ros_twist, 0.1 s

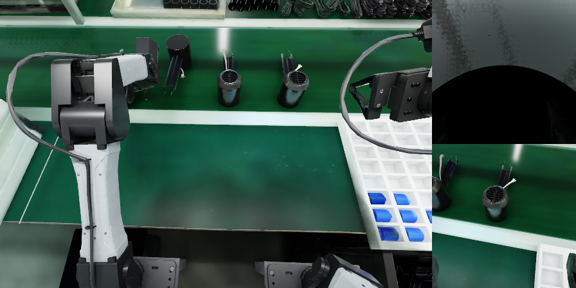R 322 -269 282, 77 17 -61, 21 -98 0, 98. L 523 365 23, 16 85 -51, 98 -18 1, 74. Camera 55 5 571, 45 3 -89, 3 -100 -1

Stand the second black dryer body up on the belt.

right_twist: {linear: {x: 0.000, y: 0.000, z: 0.000}, angular: {x: 0.00, y: 0.00, z: 0.00}}
right_gripper: {position: 0.098}
left_twist: {linear: {x: -0.027, y: 0.000, z: 0.087}, angular: {x: -0.03, y: 0.18, z: -0.01}}
left_gripper: {position: 0.033}
